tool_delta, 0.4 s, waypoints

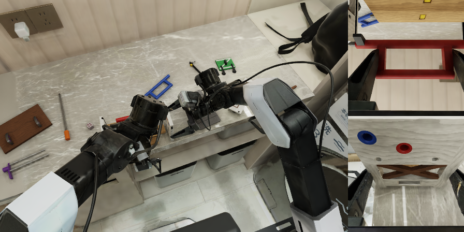R -11 636 359, -88 39 -26, -29 0 96, 90. L -110 539 309, -19 70 69, -96 0 -27, 87. Camera 675, 0 85 52, 100 0 0

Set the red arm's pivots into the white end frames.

R504498511501500499459 L502501503499501501459
